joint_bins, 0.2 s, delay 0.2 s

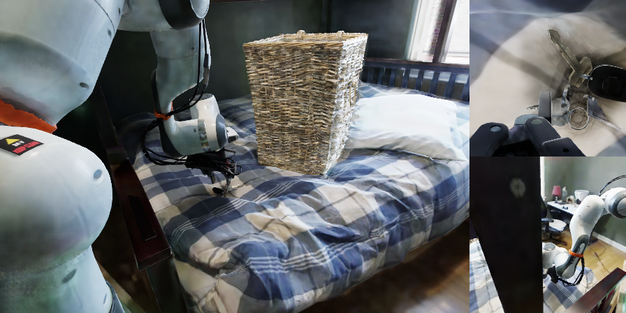R joints 19 45 6 -113 -23 169 23, 567 297 36, 18 8 -98, -36 93 1, 58. Camera 8 -304 552, 65 61 -45, 65 -76 -9

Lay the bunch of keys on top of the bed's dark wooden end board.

128 128 128 128 128 128 128 168
